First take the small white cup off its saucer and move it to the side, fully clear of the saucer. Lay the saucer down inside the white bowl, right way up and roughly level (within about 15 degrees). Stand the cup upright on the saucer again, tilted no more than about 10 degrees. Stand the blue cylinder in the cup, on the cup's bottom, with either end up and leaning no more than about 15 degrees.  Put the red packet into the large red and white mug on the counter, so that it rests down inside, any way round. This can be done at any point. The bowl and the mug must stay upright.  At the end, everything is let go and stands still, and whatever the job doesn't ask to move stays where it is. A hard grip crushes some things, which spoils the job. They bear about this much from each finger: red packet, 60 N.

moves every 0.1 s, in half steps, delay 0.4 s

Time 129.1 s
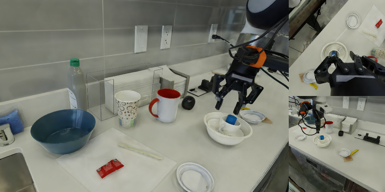C526 R566570371481597484402483513055e625444291

R418504483478518502500
R414504478477522504500
R402502473475524505500
R418502480480518504500
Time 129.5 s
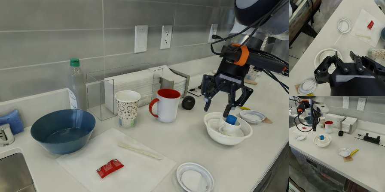C526 R555570366478595478404483524055e623444294

R417502479478518502500
R411502478477520504500
R399502473474524503500
R418504480478518502500
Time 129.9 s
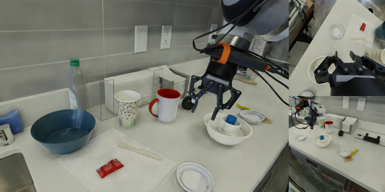C526 R545570362473593473408483535055e620445297

R415504477478518502500
R410504477477522504500
R399502473475526505500
R418504480480518504500
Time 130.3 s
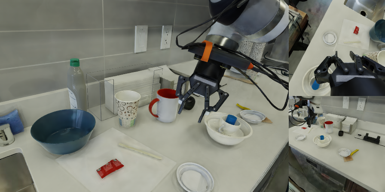C526 R534570358469590469412485545055e617446300

R414508481477522504500
R408512481473530505500
R422512487475526505500
R415522485478524505500
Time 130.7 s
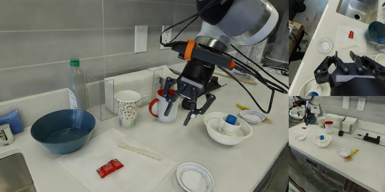C526 R523569354464586464417488554055e613447302

R408526483480524504500
R417524486483520504500
R412536482486516502500
R413542484488512502500
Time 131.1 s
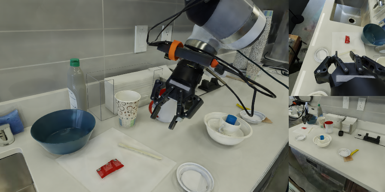C526 R514570350458581460424493564055e609448305

R415544485490512503500
R419542487490510503500
R438532495491508502500
R448530500491508502500
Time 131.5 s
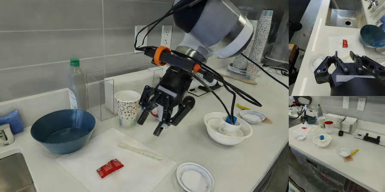C526 R505573346454578458430496571055e605450308

R454528502494508502500
R456526500494508502500
R457526499494506502500
R459524498494506502500
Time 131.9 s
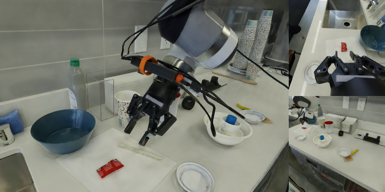C526 R497578343452577457431498573055e600453312

R460522499494506502500
R463522500494506502500
R463522500494506502500
R466520500494506502500
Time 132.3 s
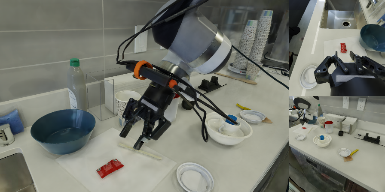C526 R494581342452576457433499574055e597455314

R470516502494506502500
R474510503495504504500
R475508505495504504500
R477506504497504503500
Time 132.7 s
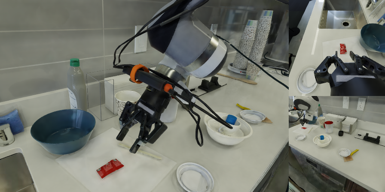C526 R492583342451576457434499575055e595456315

R477506504
R481508503
R487506503
R494504502
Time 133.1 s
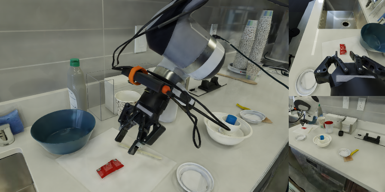C526 R491584342451576457434500575055e595457316

hold
hold
R503496500
R503496500
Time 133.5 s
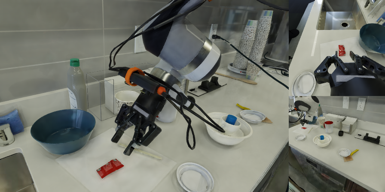C526 R488585342450575457435500576055e593458317

R503496500
R504498499
R503498497
R503498497
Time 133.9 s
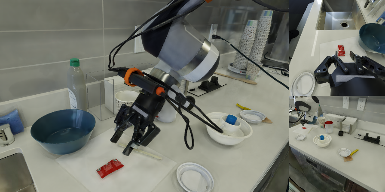C526 R488585342449575457435500576055e593459318

R503498497
R504498499
R504498499
R494514490
R485530482
R485532482
R484542484
R487546490
R488538495
R487538497
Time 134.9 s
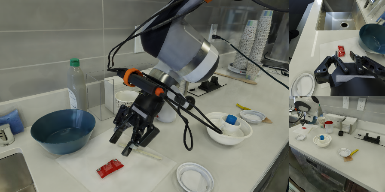C526 R487586341449574457436500577055e593459318

R487536500
R486532502
R487532503
R486532502
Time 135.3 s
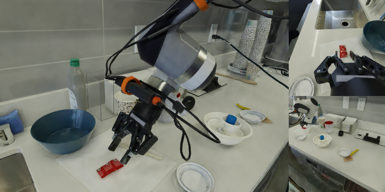C526 R487590339450575457436502577055e591461319

R486528502
R486528502
R486528502
R487526503
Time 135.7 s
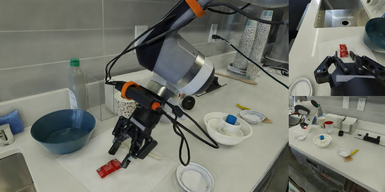C526 R487593339450575457436502577055e589462320

R488522502
R488518502
R488514502503496503493
R487512500503496503493
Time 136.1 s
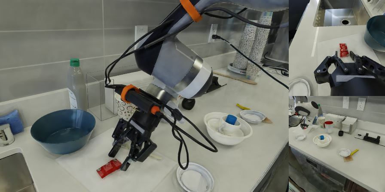C526 R487596339450575457436502577055e588463321

R488512502503496503488
R490512501501498502495
R493510501501498502489
R498508501500500500494
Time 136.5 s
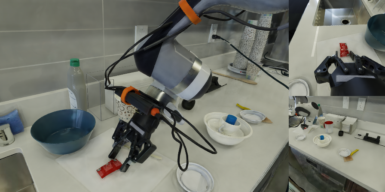C526 R487596339450575457436502577050e588464322

R501508502500500500488
R506508500500500497492
R506508500500500497484
R506508500500500497484
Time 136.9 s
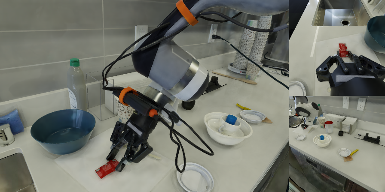C526 R485597339449574457435500576039e587465322

R507508499499500498484
R507508499
R507508499
R507508499
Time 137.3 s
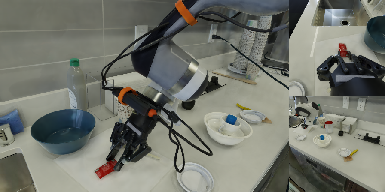C526 R484597339449574457435500576035e587465322

R507508499
R507508499
R507508499
R507508499
R507508499
R507508499
R507508499
R507508499
R507508499
R507508499
R507508499
R507508499
R507508499
R507508499
R507508499
R507508499
R507482499500500497490
R507458499502500496490
R511412504505500493490
R515366508505500491490
R524330519507500489490
R527356511504500492490
R540356516502500490490
R558372529504500486490
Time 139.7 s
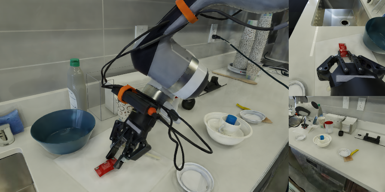C526 R484594340449575458435499576035e588464321

R574374548507500481490
R579390559515502472490
R577406563522502464490
R558434540517504470490
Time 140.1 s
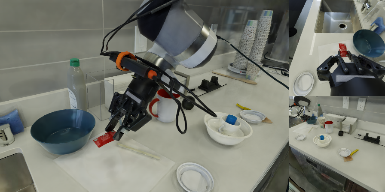C526 R484574345450577460435497576035e595456314

R553450542518504469490
R558462550520504468490
R558466553520502468490
R560468562520504470490
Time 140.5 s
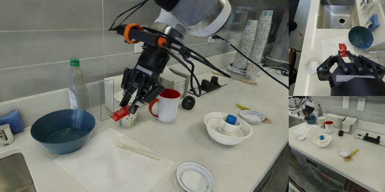C526 R493561355460586467434498575035e601452309

R564470569520504470490
R569474576521504469490
R556476557516504476490
R555480559516504476490
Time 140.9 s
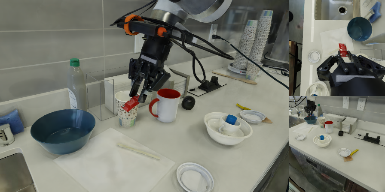C526 R499558363471593477434498575035e603451308

R557484565516506476490
R561486576518506472490
R553486563515506477490
R552486566518506472490
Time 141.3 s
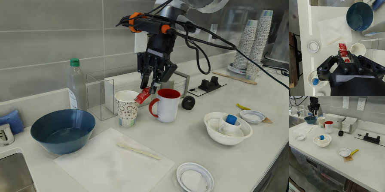C526 R506556374482597486434498575035e603451309

R556486570523506468490
R551484564523506468490
R550486565522506471490
R547486562519506473490
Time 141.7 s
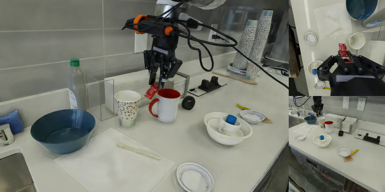C526 R513557384491599494434499575035e603452310

R547486559519506476490
R539484546515506480490
R535486539513506484490
R533486533510506487490
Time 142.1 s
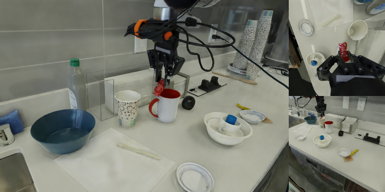C526 R519557393504600504433500574035e601453312

R533486530510506487490
R532486528509508489490
R529486525509508489490
R528484524509506489490
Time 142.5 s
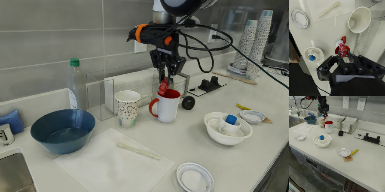C526 R523558399511599510433500574035e599454314

R525484523509506489490
R525484523508506491490
R522484520506506492490
R521482516506506492490
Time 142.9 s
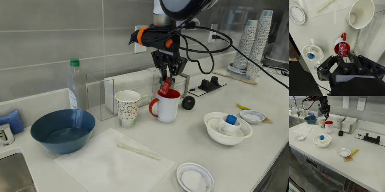C526 R525559402514598512433500574034e598455315

R519480513506506492490
R518478509506506495490
R518478509506506495490
R518478509506506495490
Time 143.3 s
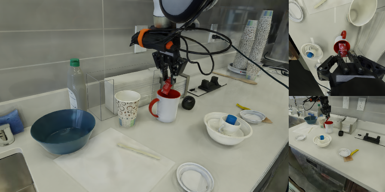C526 R526560404516598513433500574034e598456316

R517480504503506495490
R513484500
R509488498
R506494498
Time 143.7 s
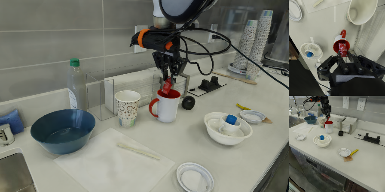C526 R527560405517598515434500575034e598456316

R503498497
hold
R503502497
R503504497
